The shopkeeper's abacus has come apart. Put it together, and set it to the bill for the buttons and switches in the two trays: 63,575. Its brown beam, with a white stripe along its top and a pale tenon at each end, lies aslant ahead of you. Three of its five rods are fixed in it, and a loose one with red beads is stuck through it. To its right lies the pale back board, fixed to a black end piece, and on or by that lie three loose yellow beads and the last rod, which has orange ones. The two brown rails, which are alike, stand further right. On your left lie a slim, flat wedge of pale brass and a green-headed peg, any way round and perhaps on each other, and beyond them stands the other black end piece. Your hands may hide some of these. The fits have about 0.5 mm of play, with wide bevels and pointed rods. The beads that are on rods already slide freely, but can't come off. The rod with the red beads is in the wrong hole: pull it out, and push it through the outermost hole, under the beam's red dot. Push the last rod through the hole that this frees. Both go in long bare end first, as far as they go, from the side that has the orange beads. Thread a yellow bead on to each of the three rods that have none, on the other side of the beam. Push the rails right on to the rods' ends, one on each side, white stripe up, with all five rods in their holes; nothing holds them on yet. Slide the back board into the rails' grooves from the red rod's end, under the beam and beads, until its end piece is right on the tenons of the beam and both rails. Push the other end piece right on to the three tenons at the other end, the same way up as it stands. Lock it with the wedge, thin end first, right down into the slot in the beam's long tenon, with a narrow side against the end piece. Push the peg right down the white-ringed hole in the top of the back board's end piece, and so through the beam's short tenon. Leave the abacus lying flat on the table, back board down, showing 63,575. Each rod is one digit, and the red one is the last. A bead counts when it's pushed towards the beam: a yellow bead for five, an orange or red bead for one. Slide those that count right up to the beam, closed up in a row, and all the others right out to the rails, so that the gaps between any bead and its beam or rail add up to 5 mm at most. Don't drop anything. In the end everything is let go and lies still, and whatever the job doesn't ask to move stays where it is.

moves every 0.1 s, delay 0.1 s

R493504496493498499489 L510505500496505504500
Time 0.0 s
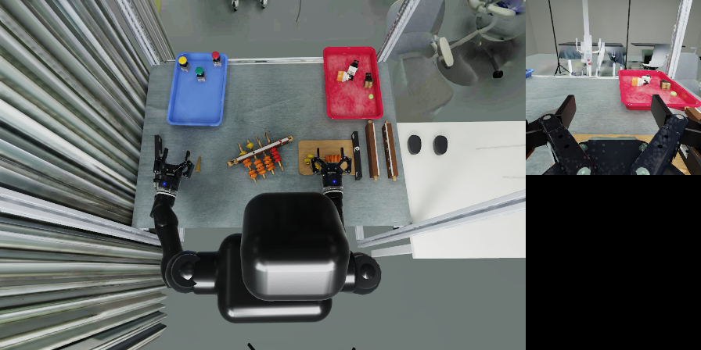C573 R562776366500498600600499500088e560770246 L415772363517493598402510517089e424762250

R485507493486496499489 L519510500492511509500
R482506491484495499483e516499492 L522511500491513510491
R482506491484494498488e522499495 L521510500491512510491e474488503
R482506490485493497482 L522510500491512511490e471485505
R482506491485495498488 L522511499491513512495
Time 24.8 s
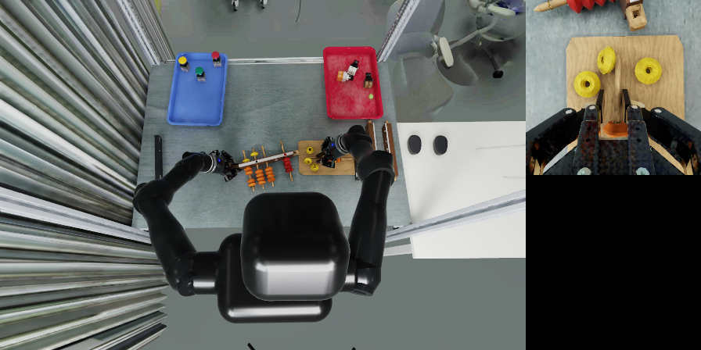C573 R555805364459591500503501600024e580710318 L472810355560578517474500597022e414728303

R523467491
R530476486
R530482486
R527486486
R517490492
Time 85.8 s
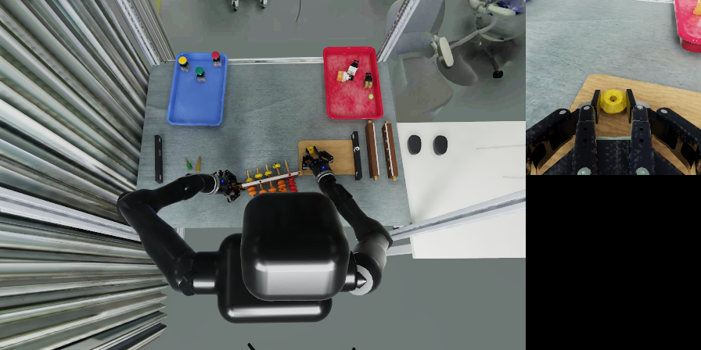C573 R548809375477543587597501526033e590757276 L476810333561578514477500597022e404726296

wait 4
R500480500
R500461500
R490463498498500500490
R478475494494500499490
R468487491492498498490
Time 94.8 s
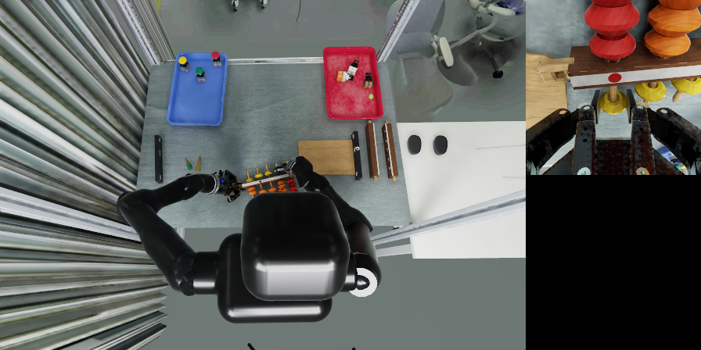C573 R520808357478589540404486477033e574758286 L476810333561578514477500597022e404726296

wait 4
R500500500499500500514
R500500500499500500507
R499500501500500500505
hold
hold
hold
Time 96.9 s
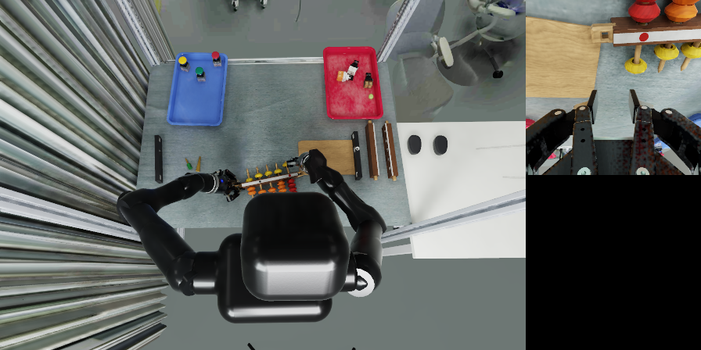C573 R532793358480589542403488480040e585753287 L475810334561578514479499598022e404725296

R535501503502502499500 L500499502502503500490
R536501502502502499500 L500499502502504500490
R535501502501502499500e524489494 L500499502502504500490
R535501503501503498500e523487495 L500499502502504500490
R538500504501503497500 L500499503502504500490
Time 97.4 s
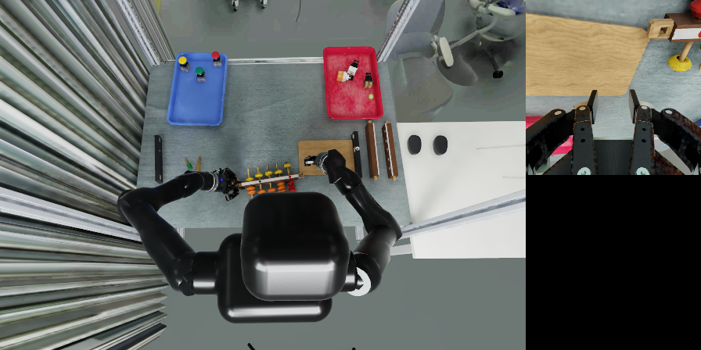C573 R552793361484587546402490484040e596750282 L475810335562578513485495599022e405725297

R535500503501502499500 L500499503502504501490
R536501502501503499500 L499500503503504501490
R537502502501503498500 L498500503503505500490
R535501502 L497501503502504501490
R535501502501502499500e517486494 L497501504502504501490
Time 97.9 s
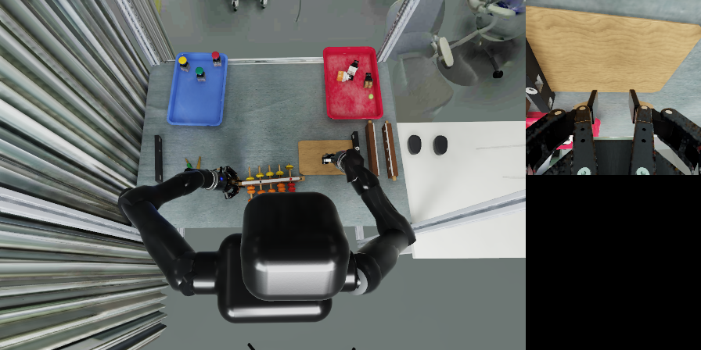C573 R569793362487587548401492487040e605745278 L475809336563577512492492599022e405724298

R537500503502503499500e517486494 L497501504503504501490
R536500503501503498500 L496501504503504501490
R536501502501503498500 L496501504503504501490
R537501502501503498500 L496501504503504502490
R535501502 L497501503502504502490
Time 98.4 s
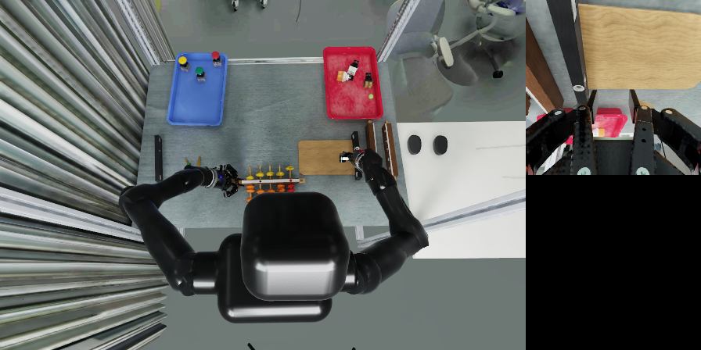C573 R585793364491586551401494491040e611740276 L475809337564577511498487599022e406723299

R534500503501502499504 L497501503502504501490
R537500503502503499500 L497501504503504501490
R535500502501503499500 L497501504503504501490
R535500502501503499500 L496501503502503501490
R535499503501503499500 L496502501
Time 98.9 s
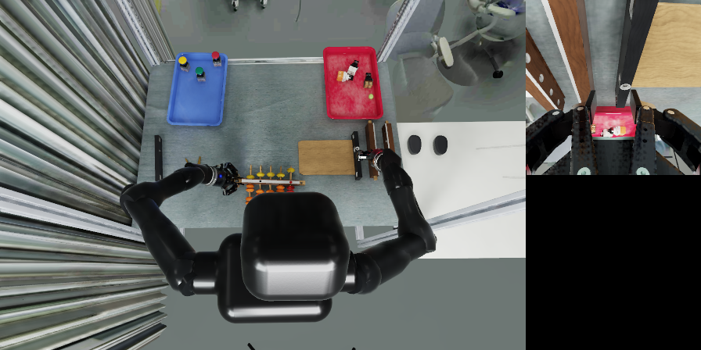C573 R603793366494585553400496495043e614737274 L475808339564576509505484599022e407723300

R533499503501502498500 L497502500
R520499503e499501500 L497502500
R517499502501502500500e498503500 L497502500e502495504
R515501501 L498502500e502495504
R516501500 L498501501
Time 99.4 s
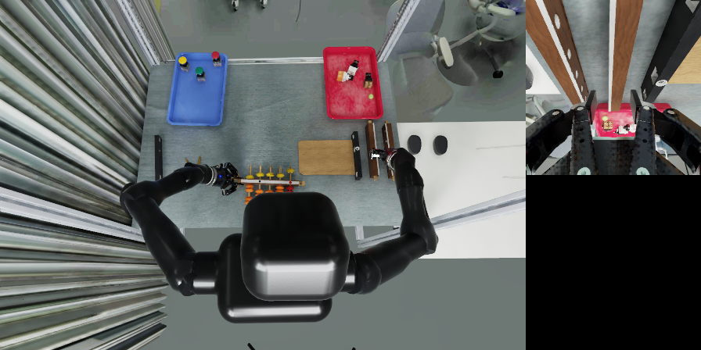C573 R615793368497584555400497498043e615736274 L475808339564576509506483598022e407722301

R513499501501501499500
R511498502
R509499501
R508499501
R508499501
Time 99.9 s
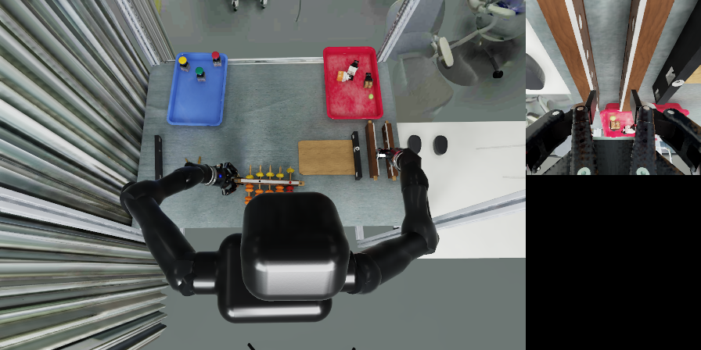C573 R621793368498583555400498499043e615735275 L475809339564577509506483598022e408722301

R508499501500501499500
R508499501
R505500500
hold
hold
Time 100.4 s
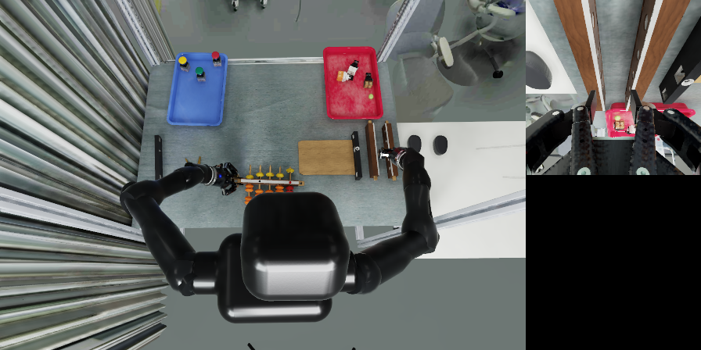C573 R623793368499583555400499500043e615734276 L474809339563577509506483598022e408722301

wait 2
R509509500
R516516500
R511513500
R507511501
R507512501
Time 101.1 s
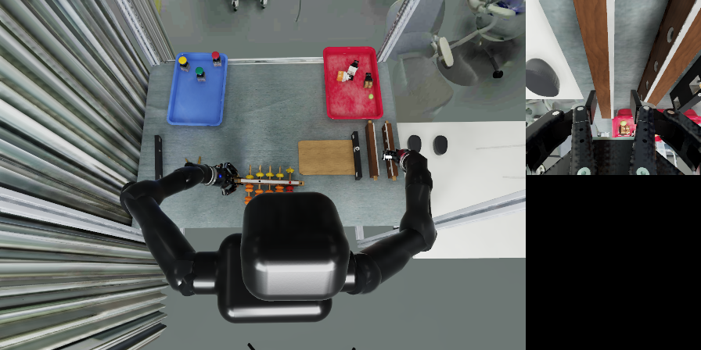C573 R629799368499583555400499499043e614735279 L474809339563577509506483598022e408722302

R506511501
R504507501
R501506501
R500507501
R498507501
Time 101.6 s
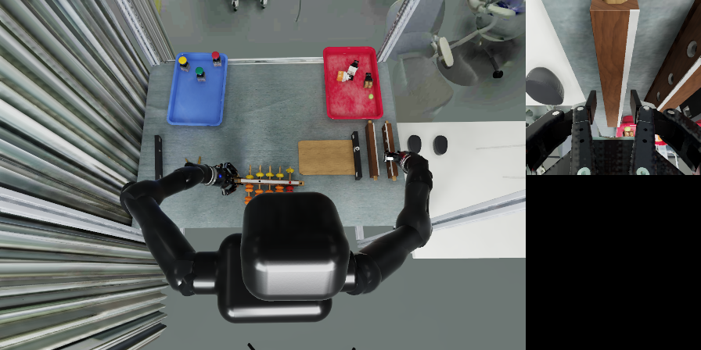C573 R632803368499583555400499500043e611735282 L474809339563577509506483598022e408722302

R498507501
R499504501
R499504501
R499505501
R498503500
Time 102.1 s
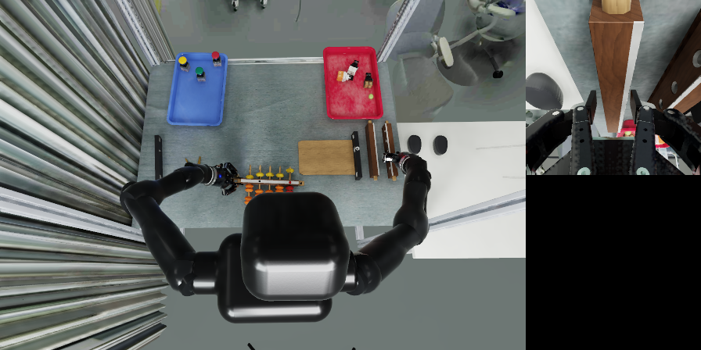C573 R632806368499583555400499500044e610736283 L474809339563577509506483598022e408722302

R498501501
R499500500501500501460
R499500500501500501460
R499500500500500500470
R500500500500500500473
